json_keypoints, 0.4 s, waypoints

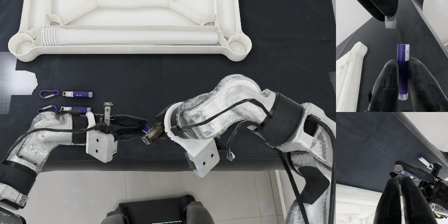R 267 -18 161, 12 38 -92, -60 76 24, 3. L 284 17 114, 1 -94 -35, -81 20 -56, 12. Camera 149 -8 719, 26 -5 -96, -11 -99 3
{"right": {"points": [252.3, -64.2, 270.9, 274.1, -27.1, 158.3, 260.4, -9.6, 163.7]}, "left": {"points": [282.3, 129.3, 156.5, 271.3, 20.2, 105.2, 296.7, 14.0, 122.8]}}

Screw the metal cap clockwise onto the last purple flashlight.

{"right": {"points": [250.5, -64.5, 265.8, 271.3, -26.2, 153.6, 259.3, -10.9, 158.3]}, "left": {"points": [282.3, 129.2, 156.7, 275.9, 19.0, 108.4, 292.0, 15.0, 119.5]}}
